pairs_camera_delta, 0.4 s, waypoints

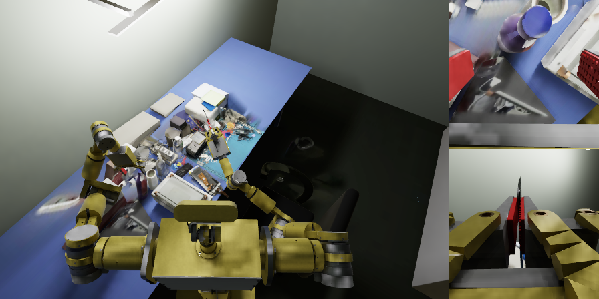R -84 -141 1309, -36 -87 34, 92 -39 -3, 3. L -444 116 1243, 10 56 82, 99 -9 -6, 83. Camera 1312, 1 -57 -82

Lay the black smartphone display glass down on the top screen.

R: rotation rx=+0.0 ry=+0.1 rz=+0.0 grip=-3 | L: position x=+128 y=-76 z=+30 rotation rx=-2.5 ry=+14.0 rz=-28.5
